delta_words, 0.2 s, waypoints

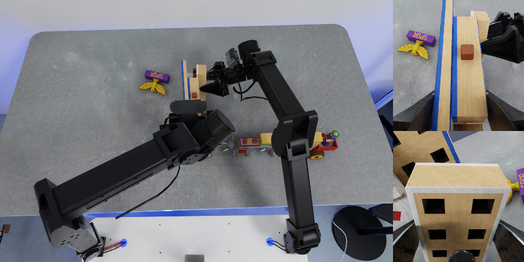R 16 699 486, -96 27 -11, 0 40 92, 63. L -12 614 328, -5 60 80, 100 -1 7, 47. Camera 847, 0 91 41, 100 0 0

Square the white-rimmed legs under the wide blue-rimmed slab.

R right 0 tipaway 0 close 42 L right 1 near 2 tipaway 0 close 45
